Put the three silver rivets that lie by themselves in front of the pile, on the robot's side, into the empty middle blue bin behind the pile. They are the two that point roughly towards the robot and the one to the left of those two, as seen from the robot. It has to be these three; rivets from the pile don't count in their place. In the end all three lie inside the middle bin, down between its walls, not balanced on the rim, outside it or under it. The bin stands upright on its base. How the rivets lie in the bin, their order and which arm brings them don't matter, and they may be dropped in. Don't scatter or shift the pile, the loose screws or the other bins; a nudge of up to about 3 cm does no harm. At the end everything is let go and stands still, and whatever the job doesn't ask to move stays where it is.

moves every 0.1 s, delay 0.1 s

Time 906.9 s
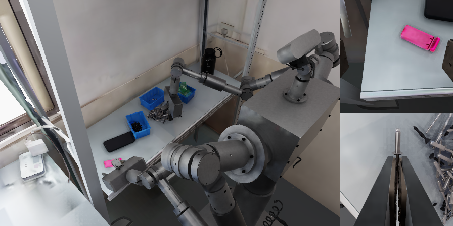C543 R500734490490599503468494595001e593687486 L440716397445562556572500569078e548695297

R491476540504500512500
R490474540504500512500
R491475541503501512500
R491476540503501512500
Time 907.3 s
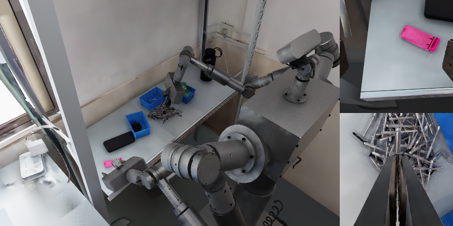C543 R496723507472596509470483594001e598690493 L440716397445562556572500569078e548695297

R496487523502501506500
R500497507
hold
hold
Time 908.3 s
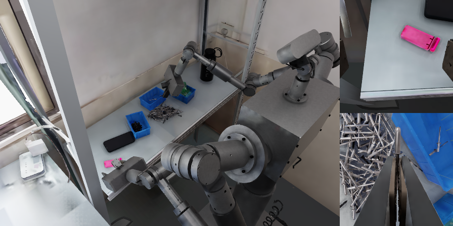C543 R492720519463592511473478594001e600690498 L440716397445562556572500569078e548695297

R494504510500500501500
R493504511
R493505512500501501500
R494505511
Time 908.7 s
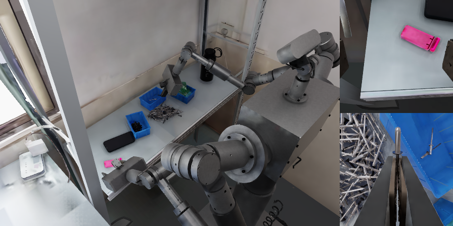C543 R489722523462592511473477594001e600689500 L440716397445562556572500569078e548695297

R494504509500500501500
R494504509
R494505511501500501500
R493505512e498498498
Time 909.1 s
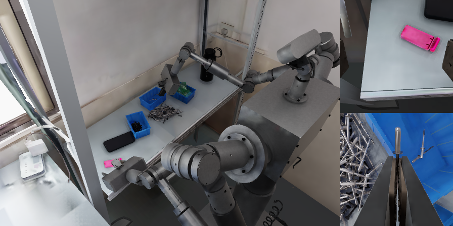C543 R486724528461591512474477594001e599688501 L440716397445562556572500569078e548695297

R493505511500500501500e497497498
R494504510
R494506507
R494508508500500501500
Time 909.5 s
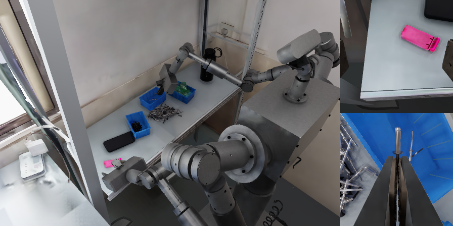C543 R484727532460591512474476593001e598687502 L440716397445562556572500569078e548695297

R493508508
R494509509
R495507507501500501500
R495508505
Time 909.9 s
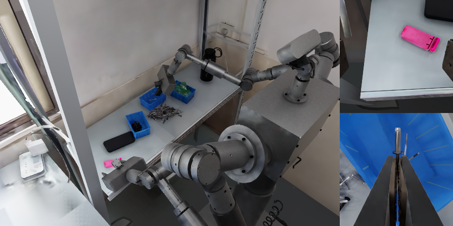C543 R481730535459590512474475593001e597685503 L440716397445562556572500569078e548695297

R495512503
R495512503
R495512503
R496511502
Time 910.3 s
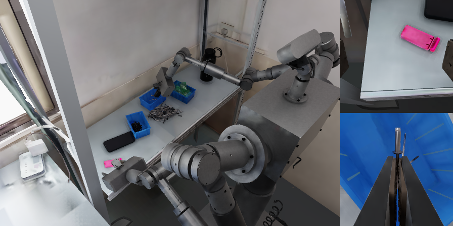C543 R479735537458590513474475593001e596685503 L440716397445562556572500569078e548695297

R498505501500500500520
R499501500500500500520
R500500501500500500507
hold
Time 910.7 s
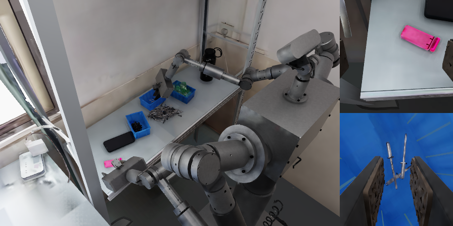C543 R478737537458590513474475593020e596684503 L440716397445562556572500569078e548695297

hold
hold
R507482496
R515464492
R526461487500500500510
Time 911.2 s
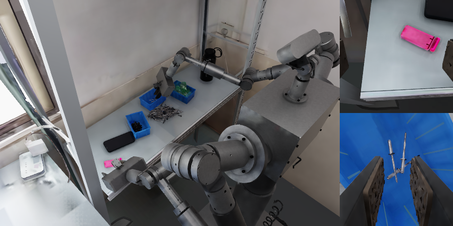C543 R480732536458590513474475593020e597686503 L440716397445562556572500569078e548695297

R536467482500500500510
R537470481500500500523e516518488
R535470483500500500520e512514489
R519485490500500500505
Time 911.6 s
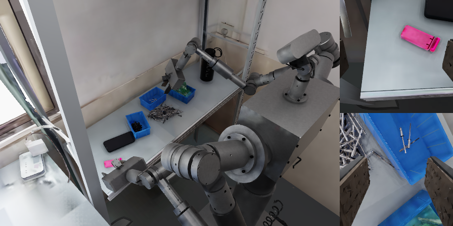C543 R494716530458590513474474593048e602691501 L440716397445562556572500569078e548695297

R504497498
hold
hold
hold
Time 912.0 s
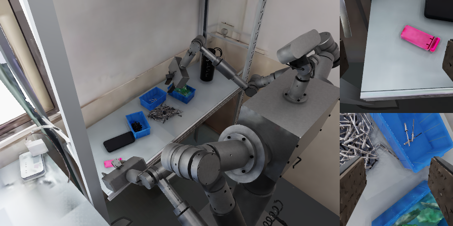C543 R497713529458590513474474593051e604693500 L440716397445562556572500569078e548695297

hold
hold
hold
hold
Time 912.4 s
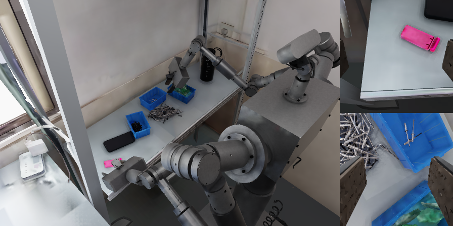C543 R497713529458590513474474593051e604693500 L440716397445562556572500569078e548695297

hold
hold
hold
hold
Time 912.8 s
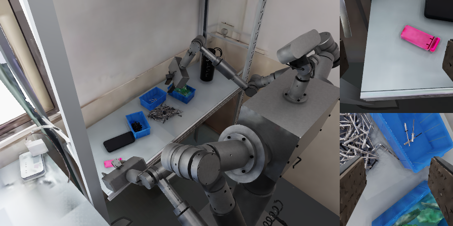C543 R497713529458590513474474593051e604693500 L440716397445562556572500569078e548695297

hold
hold
hold
hold
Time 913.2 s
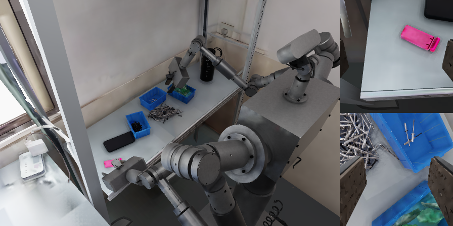C543 R497713529458590513474474593051e604693500 L440716397445562556572500569078e548695297

done
